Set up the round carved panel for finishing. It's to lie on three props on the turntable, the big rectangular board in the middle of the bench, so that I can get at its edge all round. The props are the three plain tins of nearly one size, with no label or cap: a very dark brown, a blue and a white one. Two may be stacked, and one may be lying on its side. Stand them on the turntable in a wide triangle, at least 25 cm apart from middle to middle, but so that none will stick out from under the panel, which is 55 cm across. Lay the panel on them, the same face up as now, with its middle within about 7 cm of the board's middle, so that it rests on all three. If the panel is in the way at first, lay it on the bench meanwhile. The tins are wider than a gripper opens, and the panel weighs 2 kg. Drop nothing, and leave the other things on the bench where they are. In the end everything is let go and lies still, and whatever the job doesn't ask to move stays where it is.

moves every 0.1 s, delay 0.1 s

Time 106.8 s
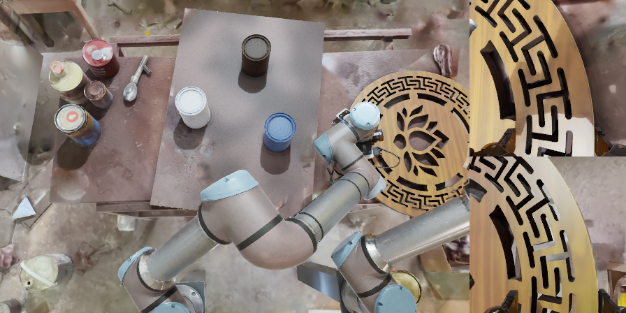C575 R738777343466594498594534506088 L624784336532595502406532493088

R492460502 L501452500
R485457503 L495449501
R480455504 L489448503
R471458506 L481450505
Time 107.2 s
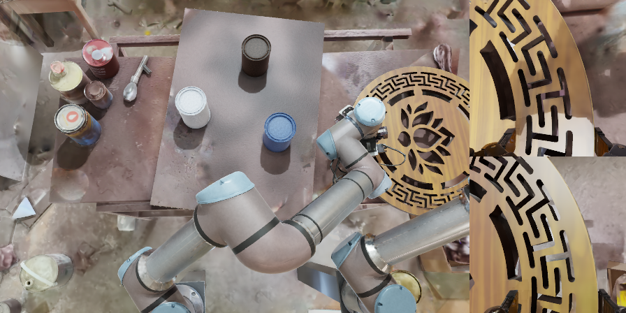C575 R737767344466594498594534506088 L623774336532595502405532493088

R465461507 L475453506
R461465509 L470456506
R457468509 L466461506
R455470509 L464463506
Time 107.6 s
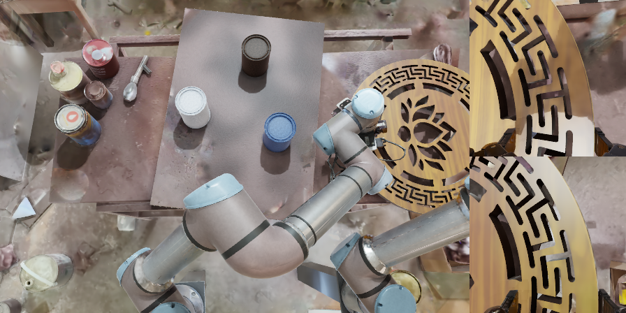C575 R730758345467594498594534506088 L616765338532595502406532493088

R454470509 L463463506
R454470509 L463464506
R454470509 L463464506
R454471509 L463464506
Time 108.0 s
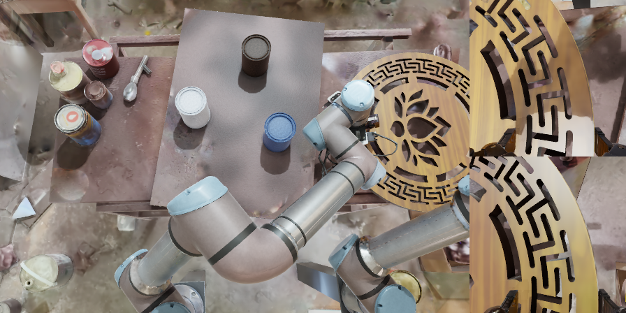C575 R722752347467594498594534506088 L608758340532595502406532493088

R454471509 L463465506
R453471508 L463465506
R453471508 L463465506
R453471508 L463465506
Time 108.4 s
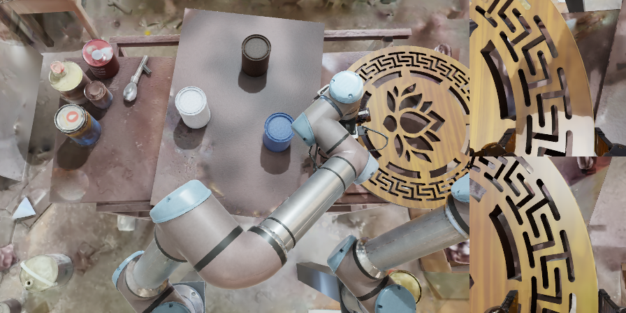C575 R711744349467594498594534506088 L597750342532595502406532493088

R453471508 L463465506
R453470509 L463465506
R453470509 L463465506
R453470509 L463465506
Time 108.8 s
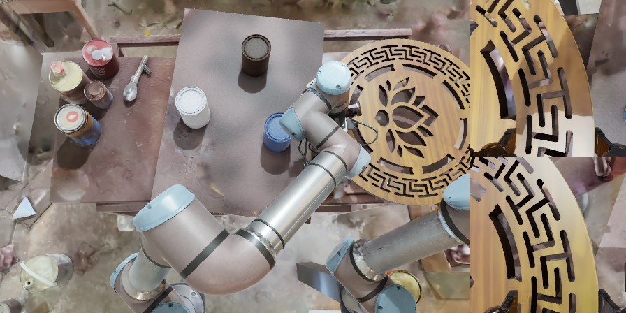C575 R701737351467594498594533506088 L587743344532595502406532493088

R453471508 L463465506
R453471508 L463465506
R453471508 L463465506
R460475507 L469470505
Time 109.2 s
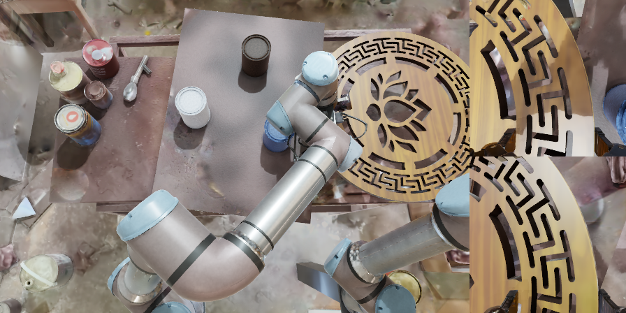C575 R693731353467594498594534506088 L579737345532595502406532493088

R467479506 L476474504
R476485505 L485480502
R484490503 L493485501
R489494502 L498489500
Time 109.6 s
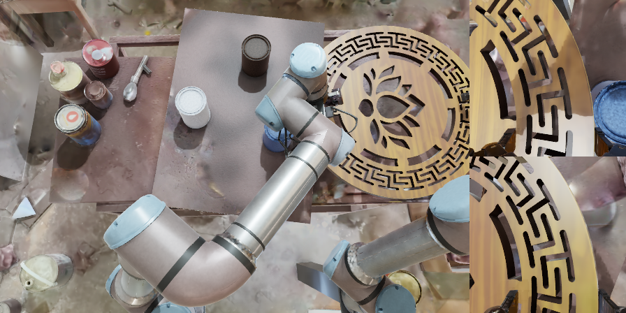C575 R685726354466594498594534506088 L571733347532595502406532493088

R492496502 L501491500
R493497502 L502492499
R494498502 L503492499
R494498502 L503492499
R494498501 L503493499
R490499502 L500493500
R486500503 L496494501
R481501504 L490494502
